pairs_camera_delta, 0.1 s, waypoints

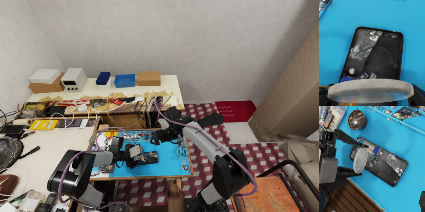R -5 184 781, -56 48 67, 75 -6 66, 89. L -110 307 863, 73 27 63, 30 70 -65, 67. Camera 888, -1 -69 -72

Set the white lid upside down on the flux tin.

R: position x=+4 y=+1 z=+4 rotation rx=-0.7 ry=+1.7 rz=-0.5 grip=+1 | L: position x=-2 y=+7 z=+2 rotation rx=-6.3 ry=-11.1 rz=+9.3 grip=-6
